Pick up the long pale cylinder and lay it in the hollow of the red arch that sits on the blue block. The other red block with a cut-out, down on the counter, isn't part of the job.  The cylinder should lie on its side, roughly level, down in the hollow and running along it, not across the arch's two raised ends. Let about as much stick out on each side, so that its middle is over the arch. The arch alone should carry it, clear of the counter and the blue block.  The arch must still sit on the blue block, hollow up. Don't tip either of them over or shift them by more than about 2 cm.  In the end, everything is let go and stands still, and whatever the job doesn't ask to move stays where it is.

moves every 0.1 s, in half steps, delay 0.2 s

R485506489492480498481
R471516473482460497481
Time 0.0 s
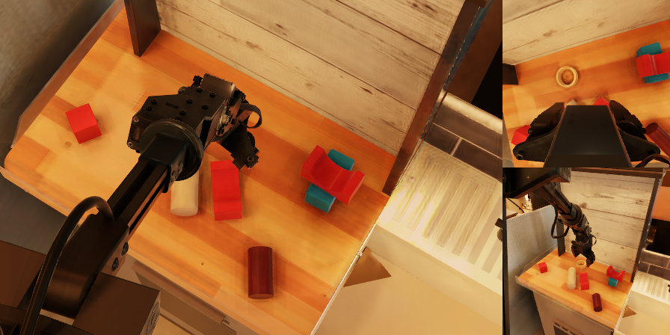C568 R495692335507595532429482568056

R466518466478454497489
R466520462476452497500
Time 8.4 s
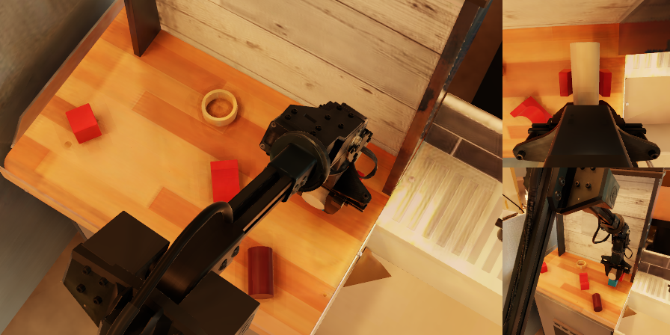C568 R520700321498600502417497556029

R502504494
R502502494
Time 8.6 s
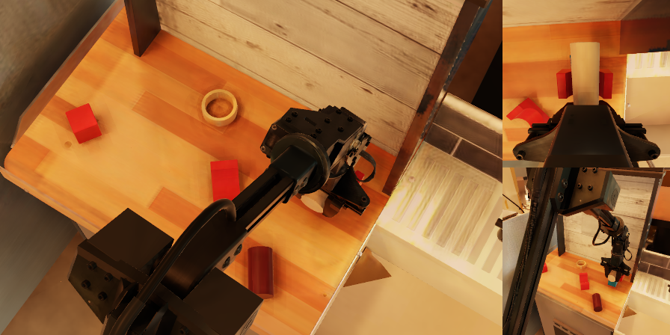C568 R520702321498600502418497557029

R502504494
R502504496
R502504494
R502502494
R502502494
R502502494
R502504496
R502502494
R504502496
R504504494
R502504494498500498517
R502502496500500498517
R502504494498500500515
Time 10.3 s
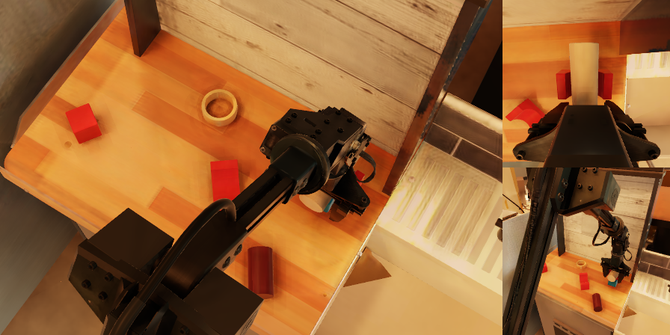C568 R520702321499600502418498557045

R502482494498500500512
R502462494498500500512
R500440492498500498507
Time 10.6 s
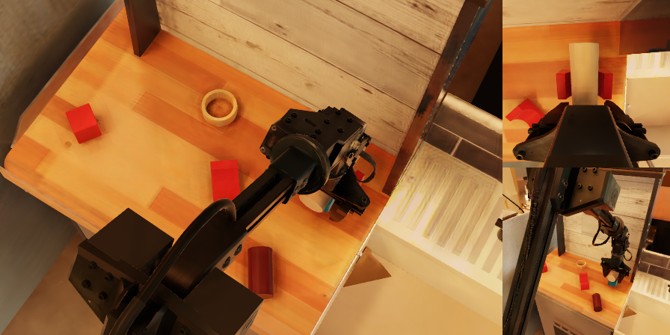C568 R520702321499600502418498557047

R502420492
R493422482
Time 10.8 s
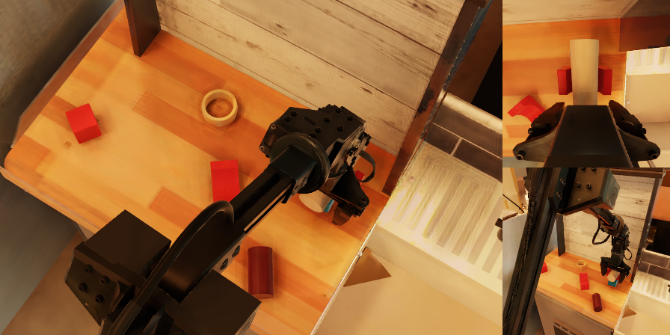C568 R519698320497600500418497557056

R487432473
R484452469
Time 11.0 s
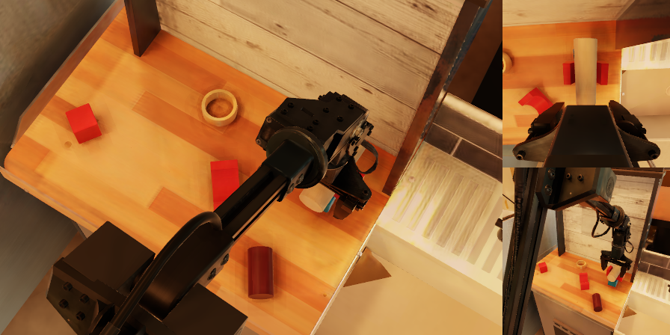C568 R519692319498600501417498556056

R484468469
R493482478
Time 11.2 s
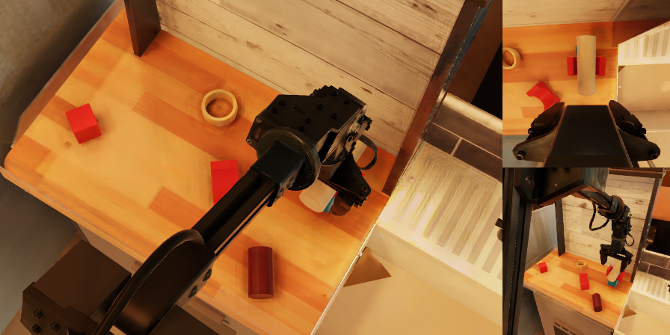C568 R517686317499600503417497556056

R497492486
R502496492
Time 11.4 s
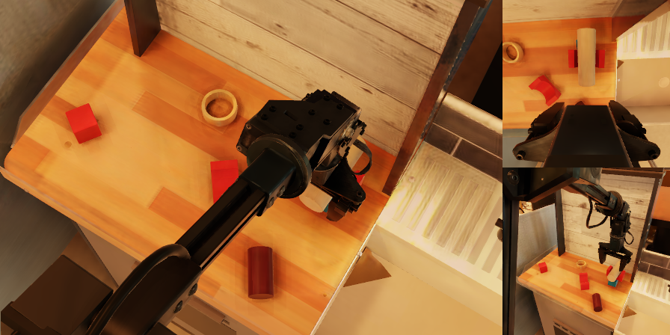C568 R516683315499600503417497556056

R502498492
R502498492
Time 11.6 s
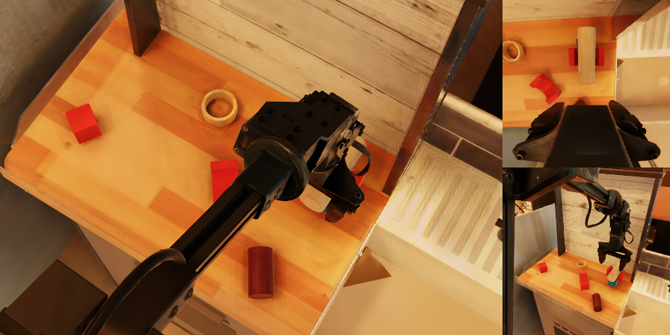C568 R516683315499600503417497556056

R502498492
R502496492
R502498492
R502498492
R502498492
R502498494
R502498494
R502498494
R502498494
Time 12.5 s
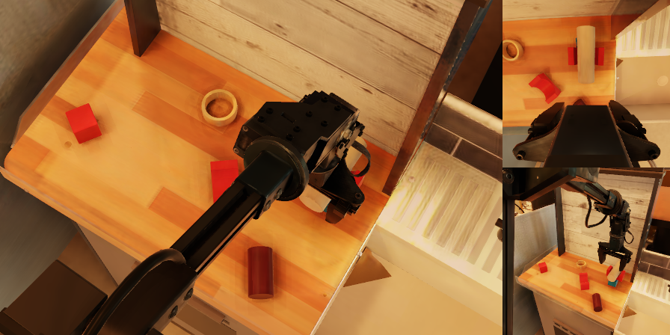C568 R516683315499600502417498556056

R500498496
R500498496
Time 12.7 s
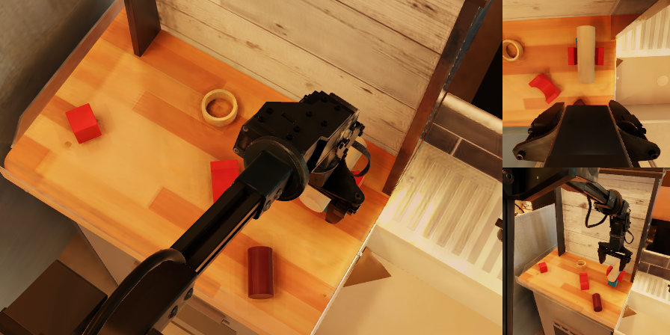C568 R516683315499600502417498556056

R502500494
R502498494
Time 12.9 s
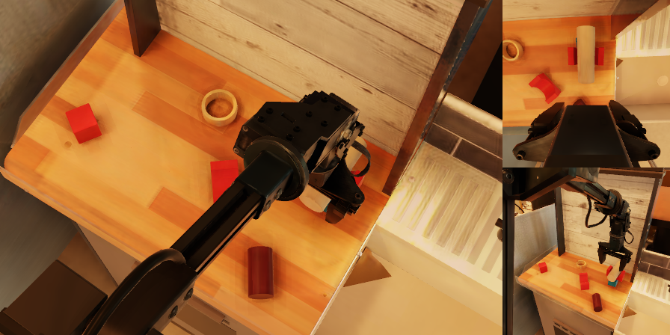C568 R516683315499600502417498556056

R502498494
R502498496
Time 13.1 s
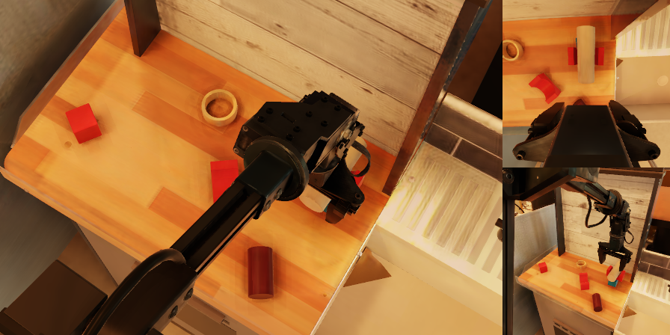C568 R516683315499600502417498556056

R502498496
R500498496
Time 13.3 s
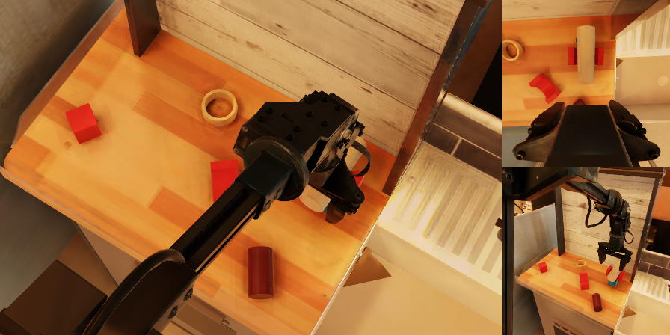C568 R516683315499600502417498556056

R502498494
R502498496
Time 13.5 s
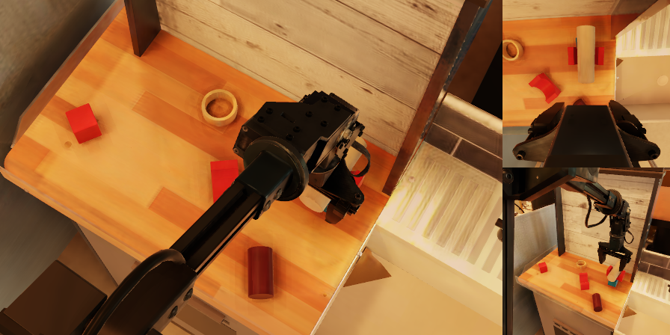C568 R516683315499600502417498556056

R502498496
R500500494
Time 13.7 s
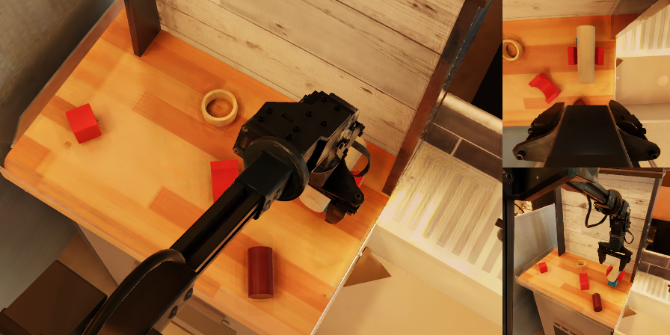C568 R516683315499600502417498556056

R502500494
done
